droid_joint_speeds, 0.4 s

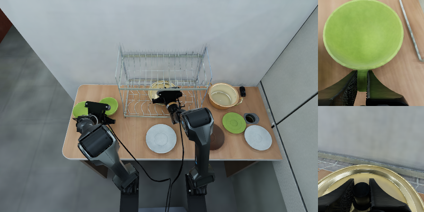R joints 16 115 -45 2 -47 0, 468 2 82, 91 29 -28, 31 -95 0, 22. L joints 41 97 -44 -54 31 95, 310 312 44, 55 -9 -83, -14 -99 1, 15. Camera -141 29 936, 51 -1 -86, 1 -100 1

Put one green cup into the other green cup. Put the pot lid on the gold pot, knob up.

[0.00, -0.17, 0.09, 0.00, 0.08, 0.00, 0.99, -0.01, -0.22, -0.17, 0.43, 0.27, -0.53, 1.00]
